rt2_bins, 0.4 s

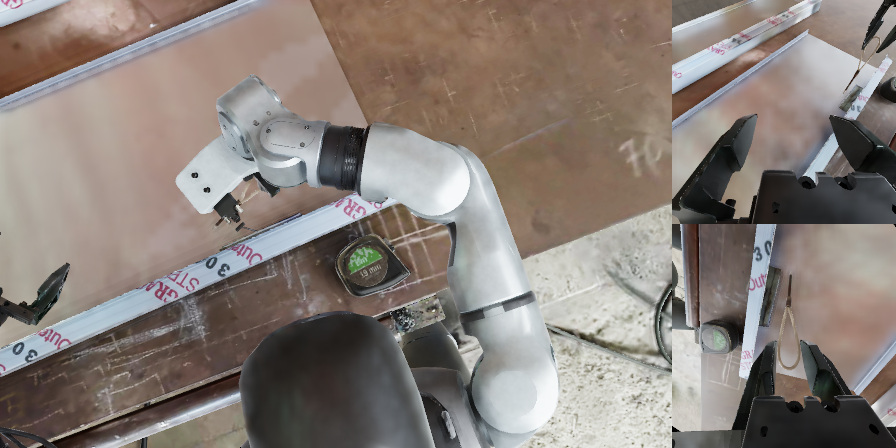R 304 15 127, -9 9 -99, 94 33 -6, 25. L 289 281 162, 58 -57 -58, -69 -72 1, 81. Camera 99 -7 956, 14 -5 -99, -32 -95 0

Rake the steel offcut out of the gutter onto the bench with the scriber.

0 125 141 123 124 130 141 255 128 128 128 128 128 128 0
